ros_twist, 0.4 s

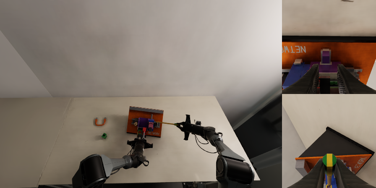R 367 -254 140, 57 49 -65, -79 11 -61, 16. L 292 14 83, 77 -10 -63, 14 99 0, 26. Camera -52 34 926, 67 -2 -74, -1 -100 2

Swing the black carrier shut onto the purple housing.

right_twist: {linear: {x: 0.000, y: 0.000, z: 0.000}, angular: {x: 0.00, y: 0.00, z: 0.00}}
right_gripper: {position: 0.000}
left_twist: {linear: {x: 0.000, y: -0.001, z: 0.001}, angular: {x: 0.00, y: 0.00, z: 0.00}}
left_gripper: {position: 0.026}
